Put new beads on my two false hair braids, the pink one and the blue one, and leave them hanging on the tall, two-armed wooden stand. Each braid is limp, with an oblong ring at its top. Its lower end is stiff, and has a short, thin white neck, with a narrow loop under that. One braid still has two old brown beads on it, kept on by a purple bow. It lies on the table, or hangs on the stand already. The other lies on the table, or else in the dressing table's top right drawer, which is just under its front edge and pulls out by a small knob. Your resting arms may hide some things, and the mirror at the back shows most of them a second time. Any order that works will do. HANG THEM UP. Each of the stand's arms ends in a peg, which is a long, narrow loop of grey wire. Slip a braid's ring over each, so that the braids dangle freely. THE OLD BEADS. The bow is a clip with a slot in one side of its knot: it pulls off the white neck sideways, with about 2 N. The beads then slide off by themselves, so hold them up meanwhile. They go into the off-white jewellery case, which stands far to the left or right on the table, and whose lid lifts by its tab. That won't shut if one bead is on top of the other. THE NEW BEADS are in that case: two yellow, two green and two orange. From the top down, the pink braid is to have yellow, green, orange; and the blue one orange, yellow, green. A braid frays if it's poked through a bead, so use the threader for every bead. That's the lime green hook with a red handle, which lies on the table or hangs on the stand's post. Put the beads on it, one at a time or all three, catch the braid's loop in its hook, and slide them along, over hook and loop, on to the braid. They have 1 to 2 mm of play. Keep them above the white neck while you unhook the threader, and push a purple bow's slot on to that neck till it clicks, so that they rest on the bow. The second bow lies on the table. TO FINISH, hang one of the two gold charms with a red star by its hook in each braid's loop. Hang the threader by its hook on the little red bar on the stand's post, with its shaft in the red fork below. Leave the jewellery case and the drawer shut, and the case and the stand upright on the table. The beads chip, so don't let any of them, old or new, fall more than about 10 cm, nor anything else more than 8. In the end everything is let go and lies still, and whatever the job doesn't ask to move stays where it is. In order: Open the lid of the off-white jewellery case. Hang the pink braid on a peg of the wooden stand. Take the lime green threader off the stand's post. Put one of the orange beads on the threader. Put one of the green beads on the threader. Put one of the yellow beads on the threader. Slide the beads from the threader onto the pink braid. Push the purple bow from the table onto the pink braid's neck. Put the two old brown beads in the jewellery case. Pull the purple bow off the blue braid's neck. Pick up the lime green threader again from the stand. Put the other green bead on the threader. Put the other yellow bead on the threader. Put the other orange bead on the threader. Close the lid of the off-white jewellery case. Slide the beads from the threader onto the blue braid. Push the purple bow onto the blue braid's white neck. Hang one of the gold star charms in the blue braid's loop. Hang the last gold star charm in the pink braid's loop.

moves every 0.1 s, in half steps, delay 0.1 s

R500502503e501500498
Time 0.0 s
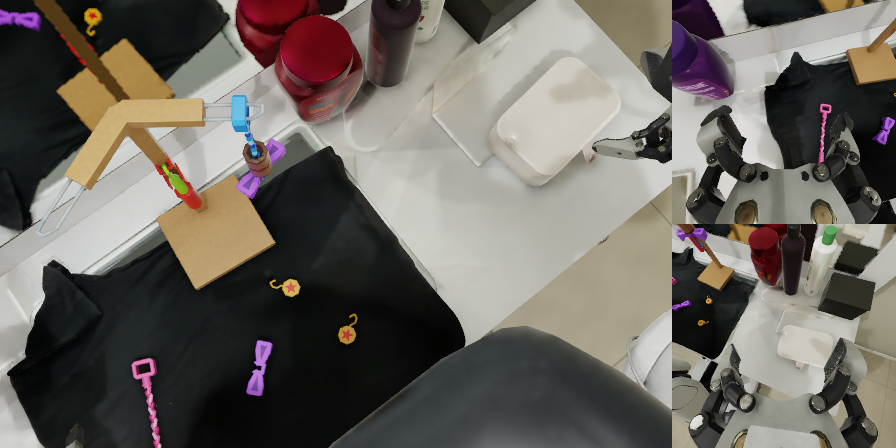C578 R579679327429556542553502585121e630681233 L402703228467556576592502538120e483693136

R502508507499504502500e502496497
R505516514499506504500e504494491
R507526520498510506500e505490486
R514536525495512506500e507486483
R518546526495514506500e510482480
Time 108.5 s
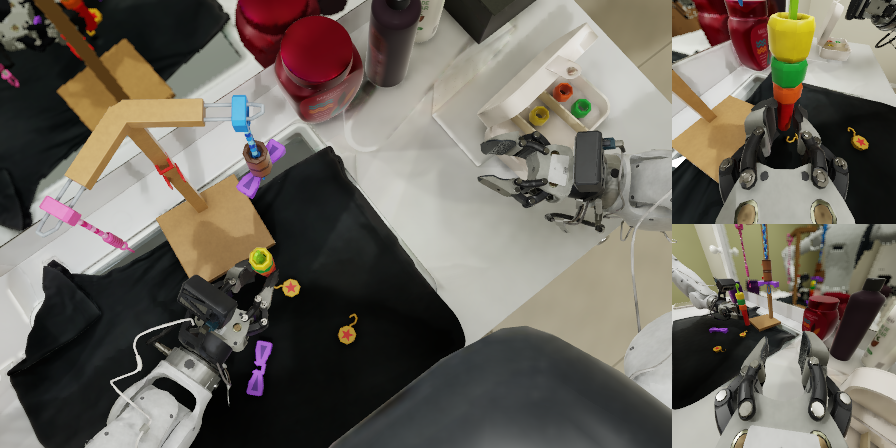C578 R545703317402487514514499599043e633639288 L472724284554516583584496446020e415658180

L427498474
L431498476
L425498480500496500490
L426496486
L424498489
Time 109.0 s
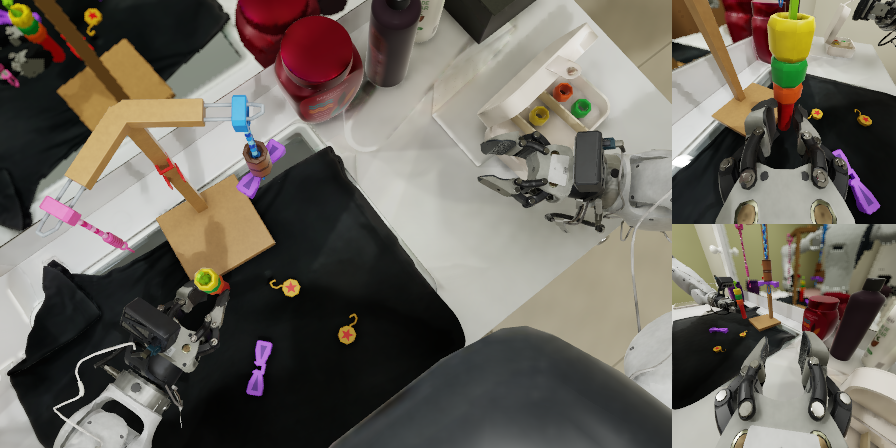C578 R545703317402487514514499599043e633639288 L455724278552515584585495448020e412654173

L424498499499496502490
L429498505
L454496506
L460496510
L465498511
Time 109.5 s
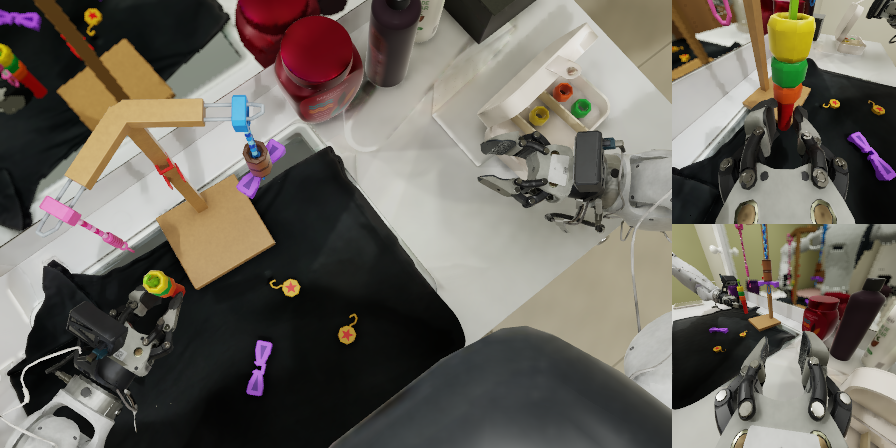C578 R545703317402487514514499599043e633639288 L440723277551516585586495449020e412652172

L463496513
L471496509501498498490
L480496507
L484498505
L486498505
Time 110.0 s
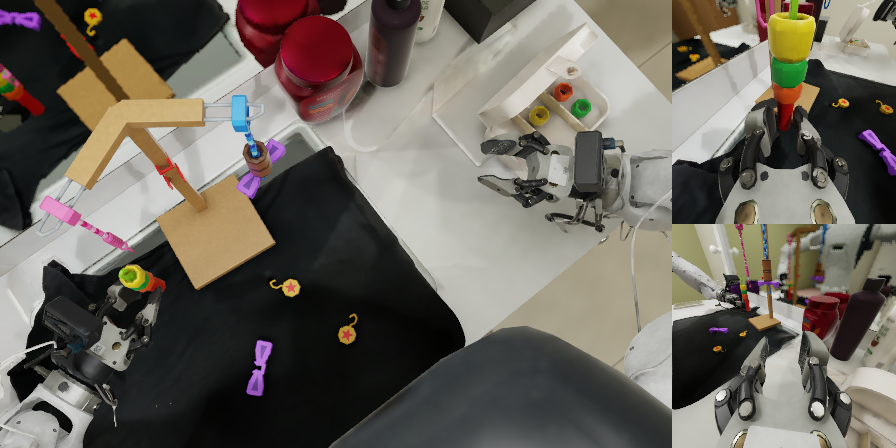C578 R545703317402487514514499599043e633639288 L433723279550516585586494450020e412653174

L486498505
L486498505
L486498505
L486498505
L491496506
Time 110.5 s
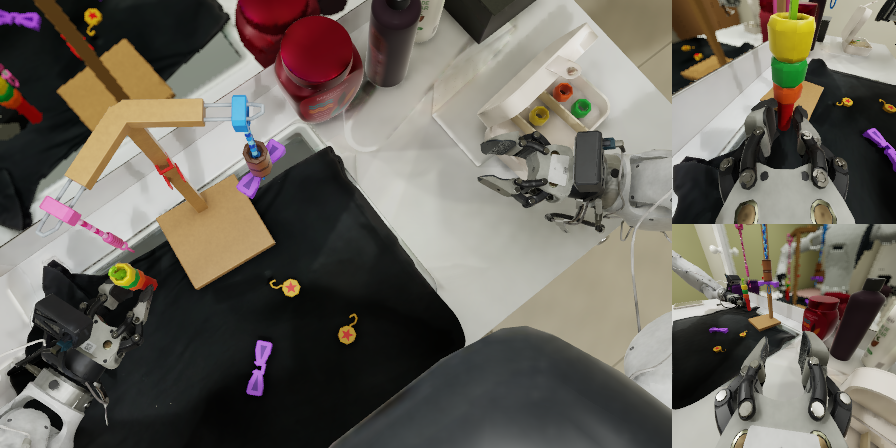C578 R545703317402487514514499599043e633639288 L430723280550516585586494450020e412653175

L495496504
L500496503
L499498502
hold
R492504501e499506502
R466516500500502500500e494524505
R428530499500506500500e483548513
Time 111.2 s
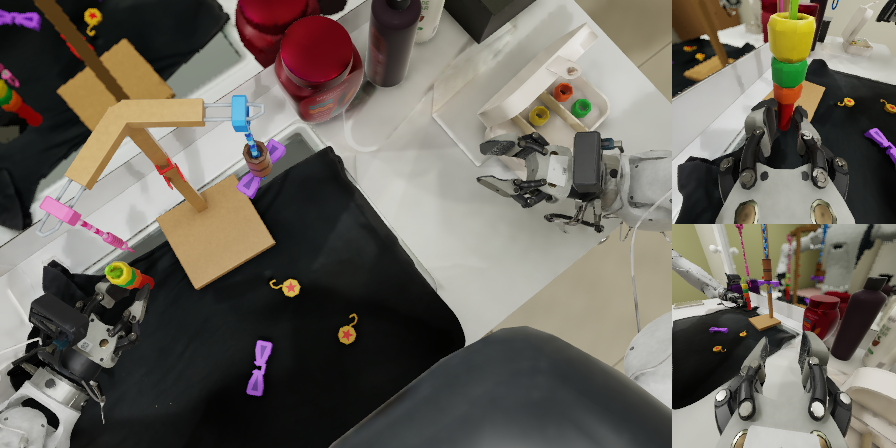C578 R544704317402487514514499599043e632641289 L429723280550516585586494450020e412653176

R391538497500508500500e471568519
R359540493500508500500e455580527
R330534484497506498500e438586534
R309524473496504495500e417584538
R299512459493502492500e400578541
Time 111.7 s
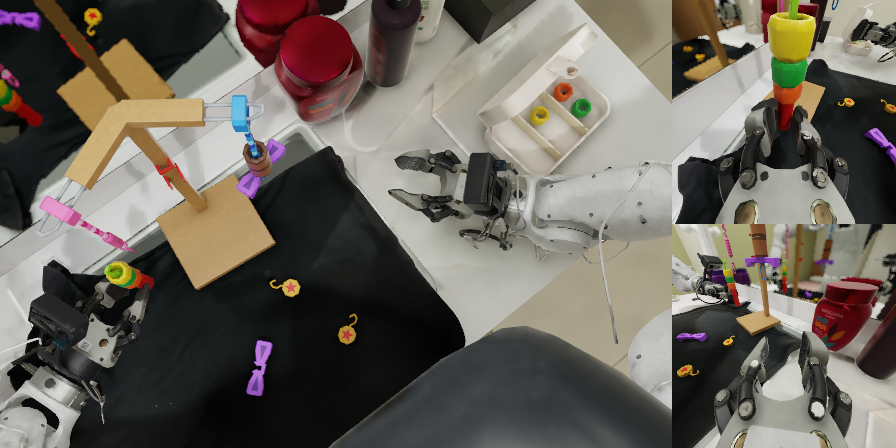C578 R512716315403493521522499598043e622657294 L429723280550516585586494450020e412653176

R298500444493500490500e385566542
R307490428492496487500e376548540
R325482414493492482500e371530537
R350478410496490482500e376514530
R379476411497490483500e386502523
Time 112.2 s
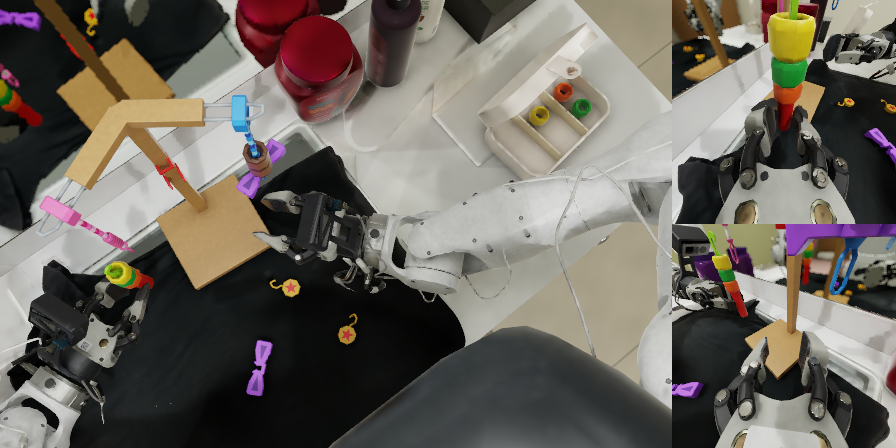C578 R466718299403509521521502598043e594671304 L429723280550516585586494450020e412653176

R409480421500492483500e404494516
R436482435501492486500e427490508
R462488460500494493500e456492505
R485492487e482496501
hold
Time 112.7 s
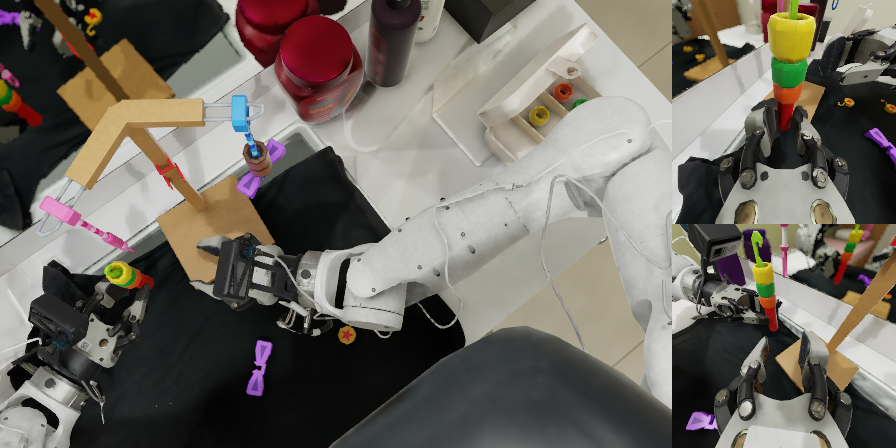C578 R449715283403521515515501599043e575670307 L429723280550516585586494450020e412653176

hold
hold
hold
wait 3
L502504504
L502510507
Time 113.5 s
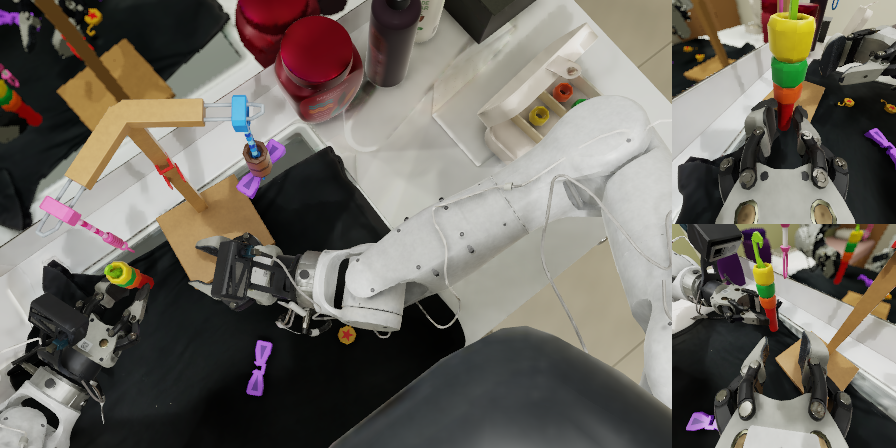C578 R448715284403521515516501599043e575670307 L429723280550516585586494450020e412653176

L506516509499500502490
L506522512
L506524512498498503490
L506524512
L507516515
